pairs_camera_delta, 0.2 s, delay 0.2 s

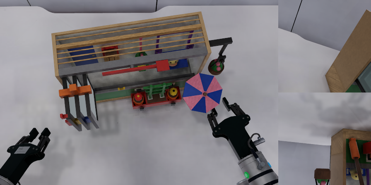R 192 34 752, -36 -80 48, -92 39 -3, 28. L -233 98 731, 30 -63 72, 90 -5 -43, 28. Camera 868, 0 -30 -96

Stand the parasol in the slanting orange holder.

R: position x=+35 y=+12 z=-5 rotation rx=-9.3 ry=+3.8 rz=+0.1 grip=+1 | L: rotation rx=+0.0 ry=-0.1 rz=+0.0 grip=+1
